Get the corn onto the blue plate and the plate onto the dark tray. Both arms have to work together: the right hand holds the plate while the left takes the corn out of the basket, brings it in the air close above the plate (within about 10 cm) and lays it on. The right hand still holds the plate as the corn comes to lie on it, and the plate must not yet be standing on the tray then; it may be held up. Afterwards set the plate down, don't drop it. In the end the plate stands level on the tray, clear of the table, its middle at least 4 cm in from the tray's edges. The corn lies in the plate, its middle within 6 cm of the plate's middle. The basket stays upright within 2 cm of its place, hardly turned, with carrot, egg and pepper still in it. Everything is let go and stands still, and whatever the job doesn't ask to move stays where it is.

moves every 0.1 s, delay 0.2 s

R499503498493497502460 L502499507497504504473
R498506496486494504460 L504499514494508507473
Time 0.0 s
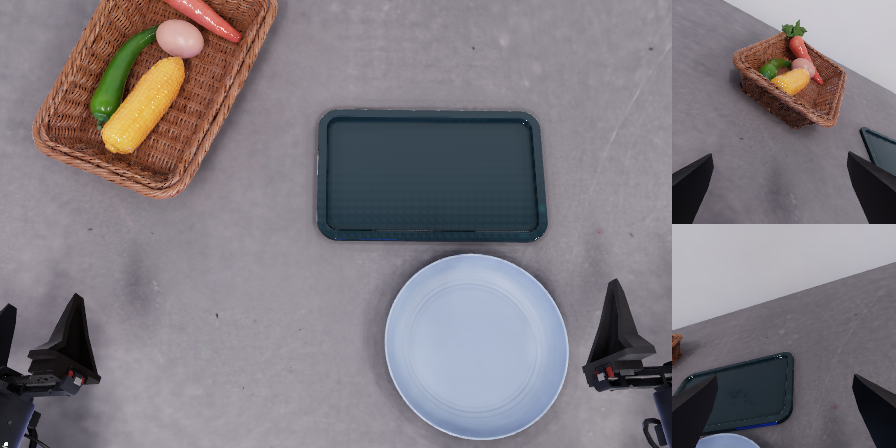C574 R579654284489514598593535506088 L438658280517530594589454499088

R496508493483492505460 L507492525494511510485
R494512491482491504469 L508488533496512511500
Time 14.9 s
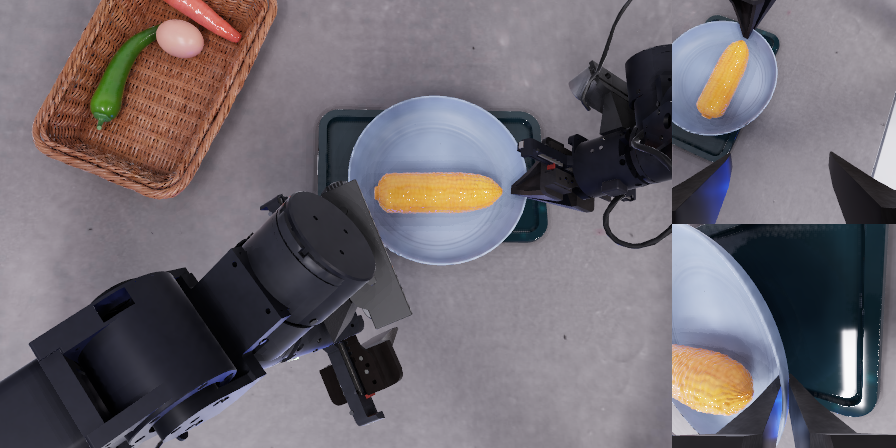C574 R556679312444582507581557485005 L513636275551583523537503407064

R500505508 L497493500501496498500
R500507504 L498494500502496498500
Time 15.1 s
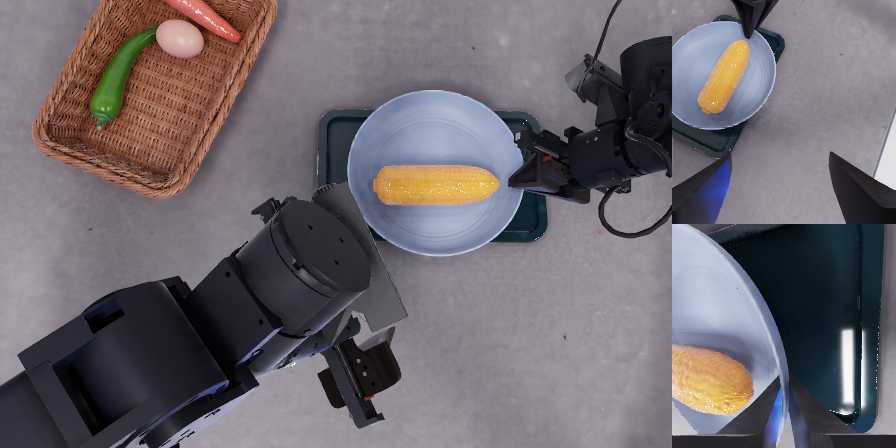C574 R556680315444582506581557485005 L513635275551582525540503409064

R501509502 L498494500502495498500
R501510502 L498494500502494497500
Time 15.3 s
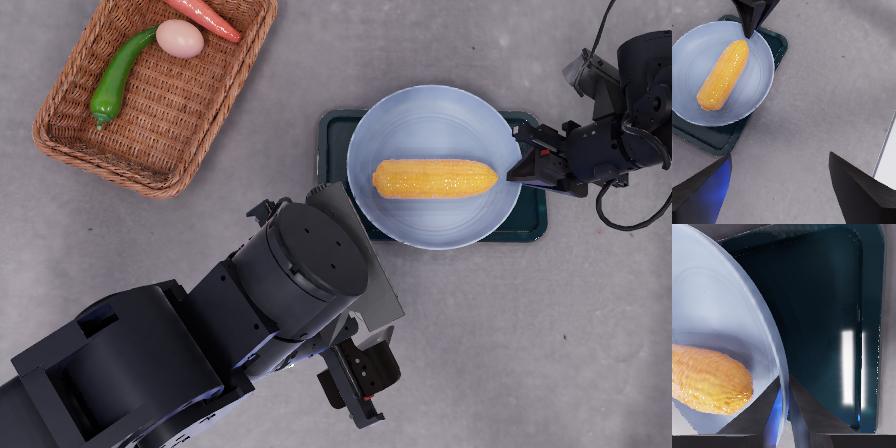C574 R556681316444582506581557485005 L512634275551582527542503409064

R501509501 L498493500502494497500
R501509501 L498493501502494497500
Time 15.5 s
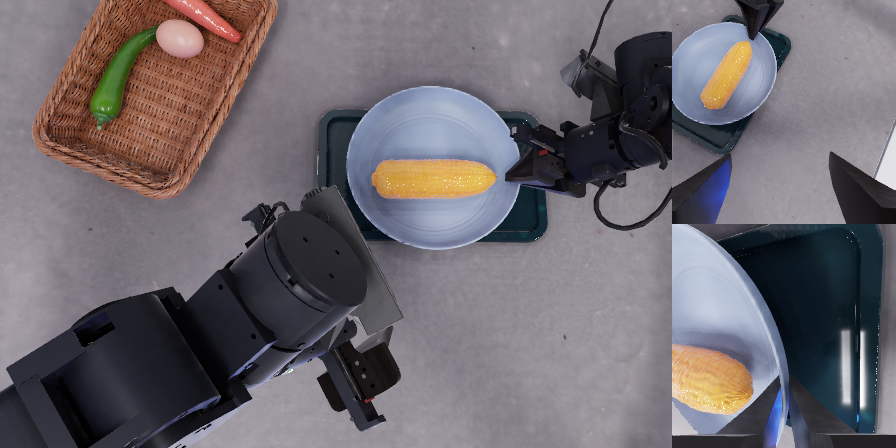C574 R556682317444582506581557485005 L512634275551581529545504411064

R501508500 L499494501501496498500
R500506499 L499496501
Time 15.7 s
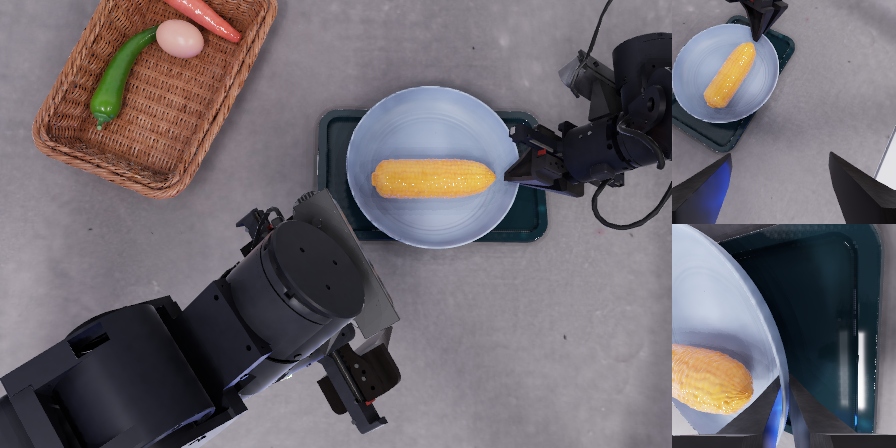C574 R556684317444582506581557485005 L512633275551581531548504412064

R500504499 L500496501
R501503499 L500496500
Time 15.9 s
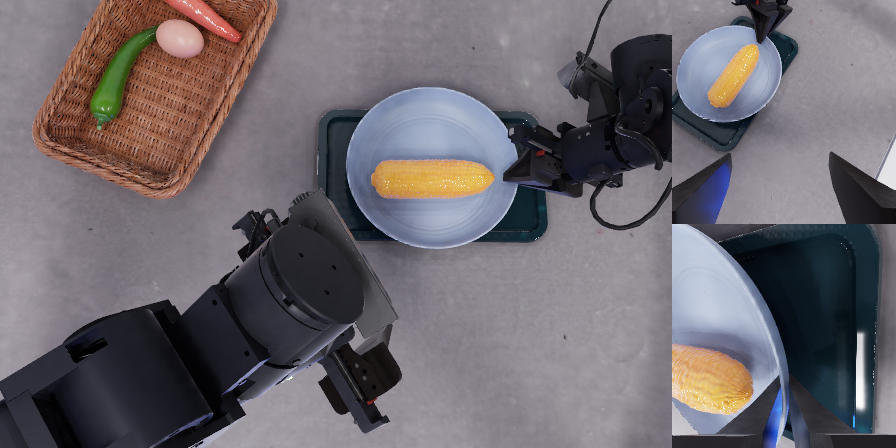C574 R556684317444582506581557485005 L512633275550580532550503413064

R501503498 L500496500
R501503498 L500496500
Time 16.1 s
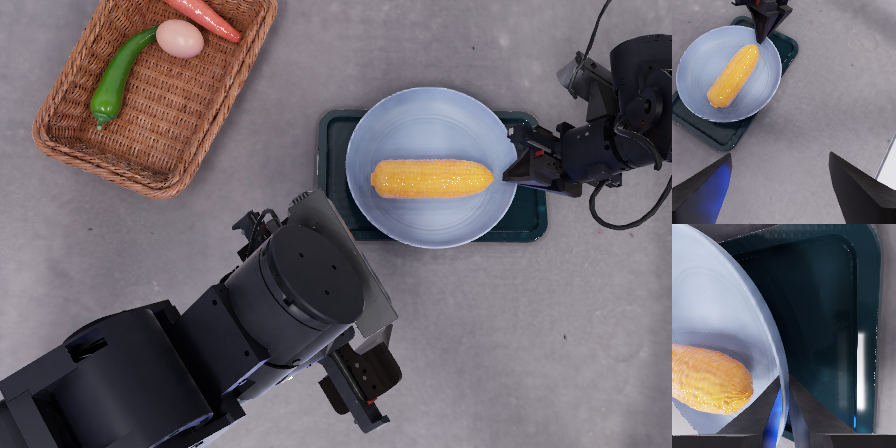C574 R556684317444582506581557485005 L512633275550580532550503413064

R501503499 L500497501
R502502499 L500498501
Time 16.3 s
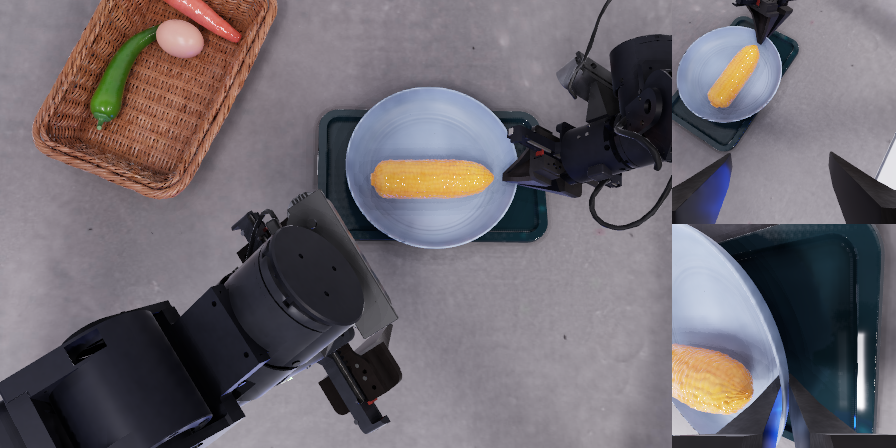C574 R556684317443582506581557485005 L512633275550580532550503414064

R502502499
R502502500
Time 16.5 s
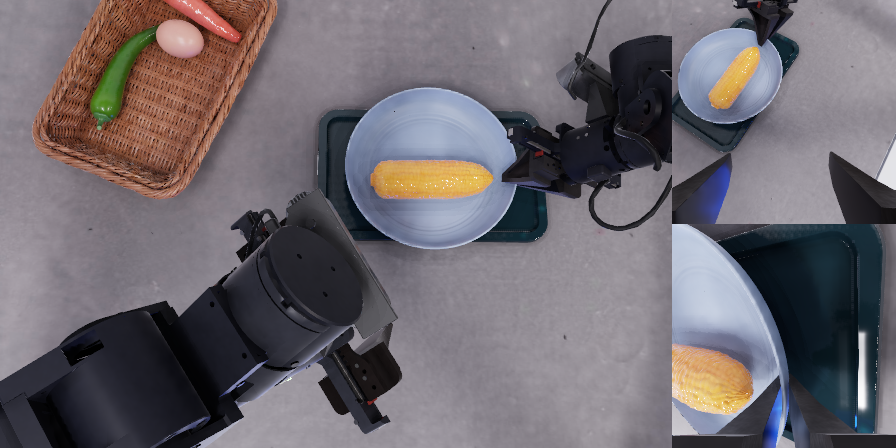C574 R556685317443582506581557485005 L512633275551580533550503414064

R502502500
R502502500
R502502500
R502501500
hold
R502501500
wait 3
R501501500500500500520
R501501500500500500520
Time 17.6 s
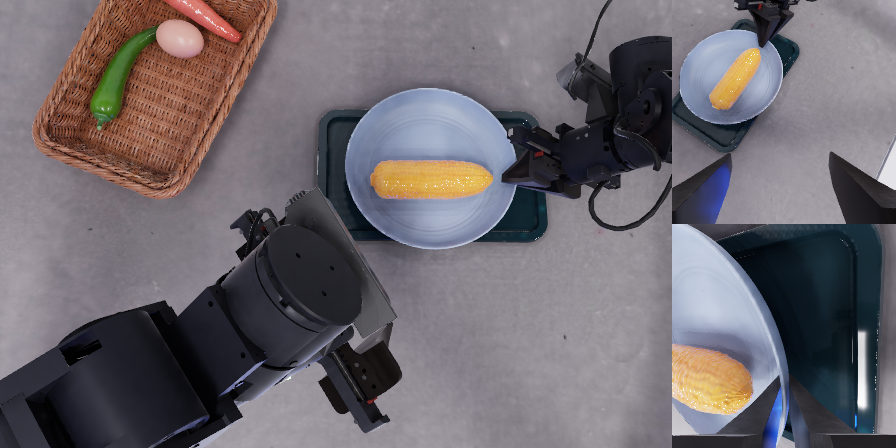C574 R556685317443582506581557485005 L512632275551580533550503414064

R498499500500500501514
R496497500
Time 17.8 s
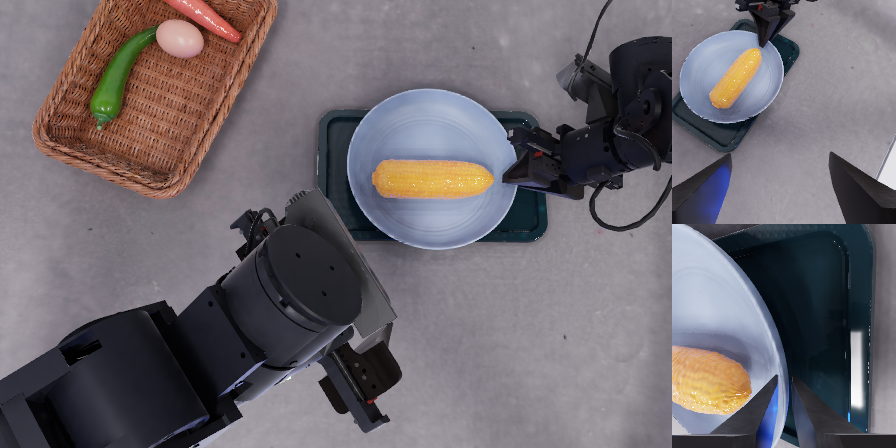C574 R557686317445583506582555485016 L512632275551580533550503414064

R496497500
R497497500
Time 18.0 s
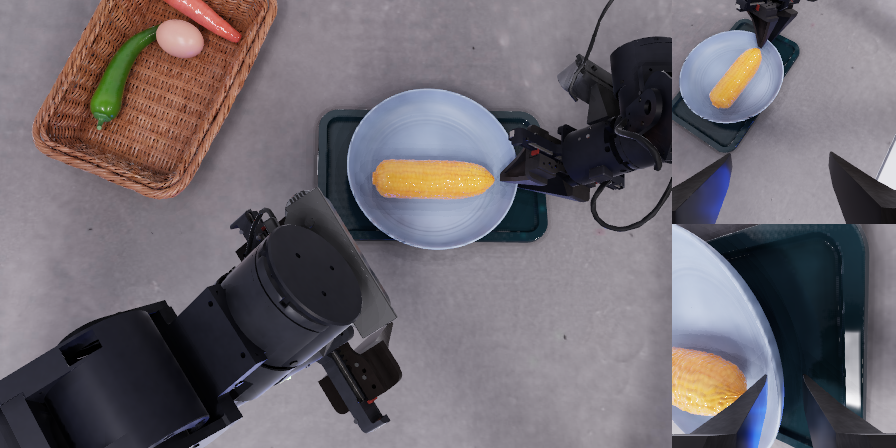C574 R557686317445583506582555485023 L512632275551580533550503414064

R497498500
R503491499
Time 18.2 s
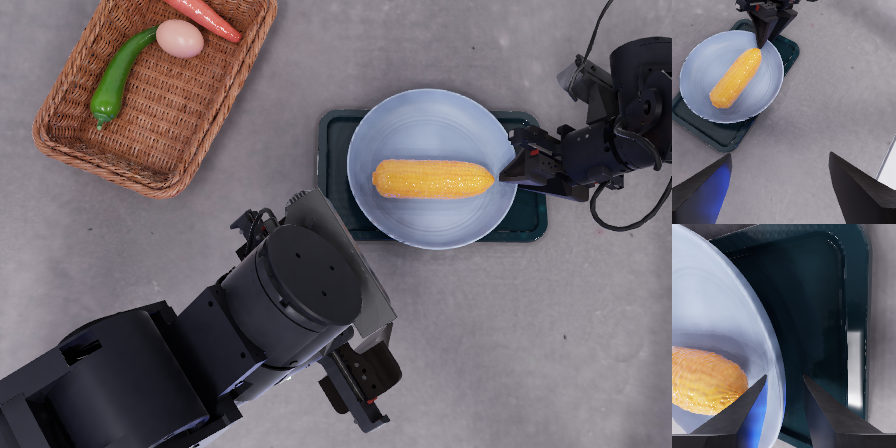C574 R557686317445583506582556485023 L512632275551580533550503414064

R509484499
R519469499
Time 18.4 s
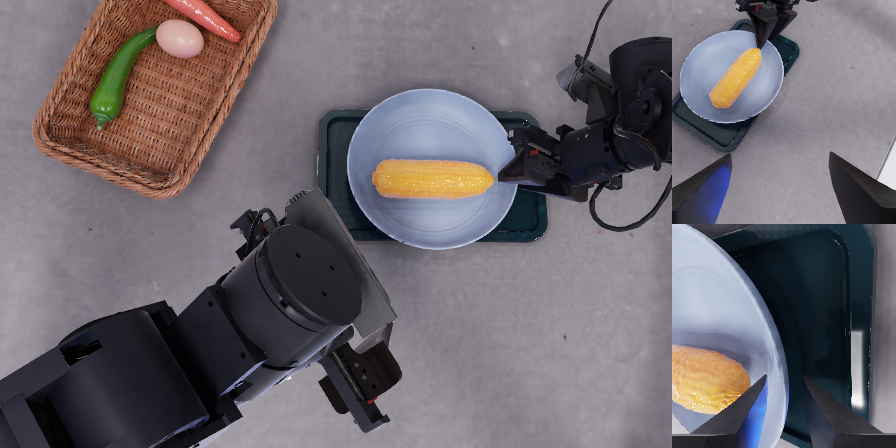C574 R556685317444583505581556485023 L512632275551580533550503414064

R525460498
R526452496501499501516
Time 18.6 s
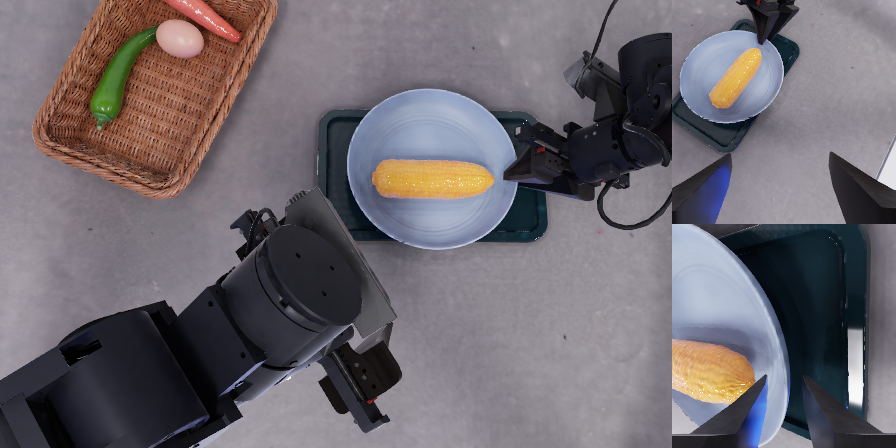C574 R558682317444583505581556484023 L512632275551580533550503414064

R523449494500499501516
R513468494499499500509
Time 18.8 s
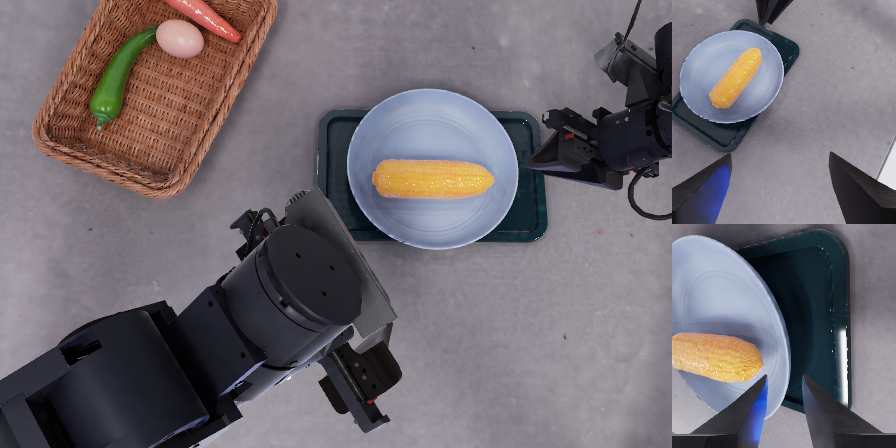C574 R563674318444582507581556484027 L512632275551580533550503414064

R504488494
R500500496
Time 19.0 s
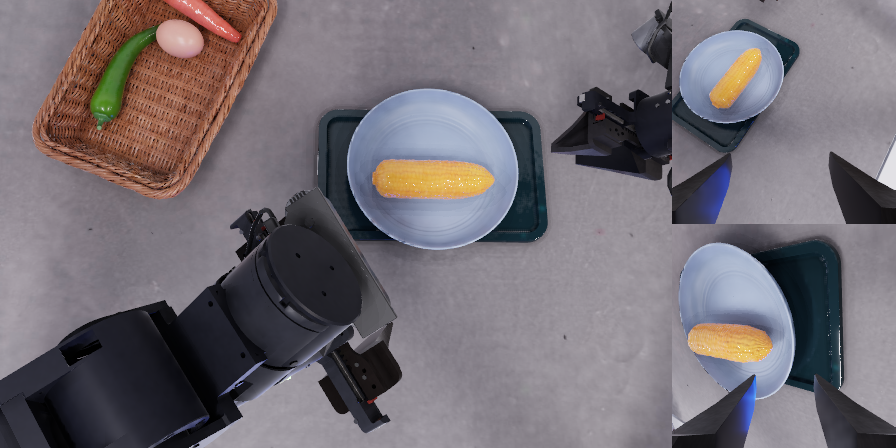C574 R568665317443582507581557485039 L512632275551580533550503414064

hold
hold
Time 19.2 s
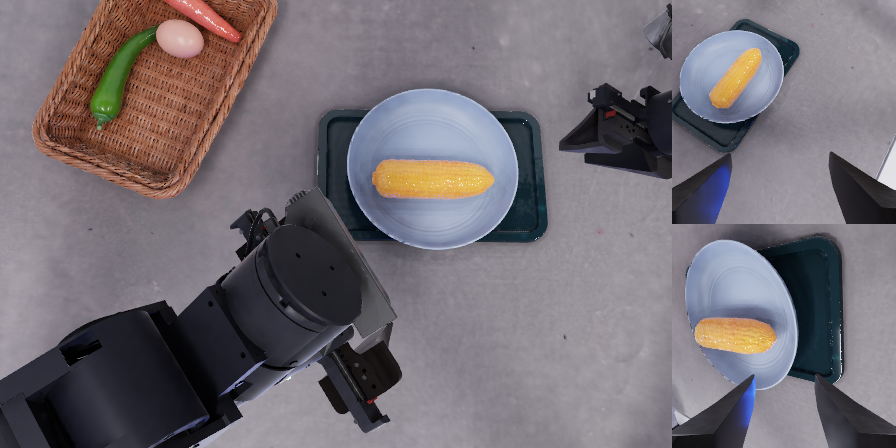C574 R568663317443582506581557485039 L512632275551580533550503414064

hold
hold
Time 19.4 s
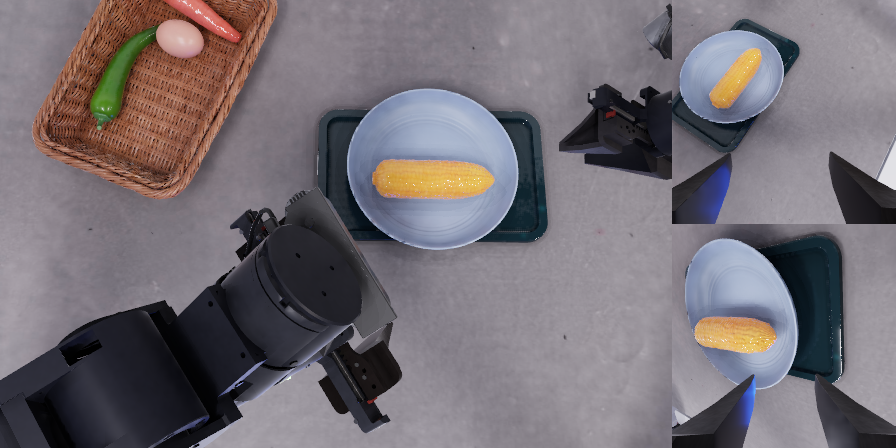C574 R568663317443582506581557485039 L512632275551580533550503414064

hold
hold
